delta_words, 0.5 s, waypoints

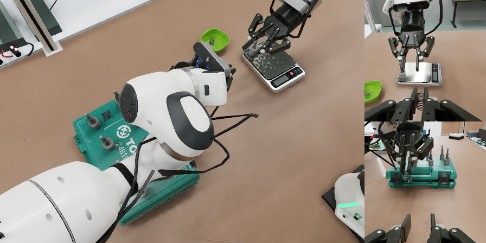R 205 625 529, -73 45 -51, -57 0 82, 35. L 131 590 433, 73 47 50, 56 1 -83, 14. Camera 810, 1 90 43, 100 -1 0

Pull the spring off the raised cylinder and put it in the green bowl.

R left 45 up 16 near 74 tipnear 1 cw 1 tipleft 1 open 1 L left 1 down 2 tipaway 0 close 14
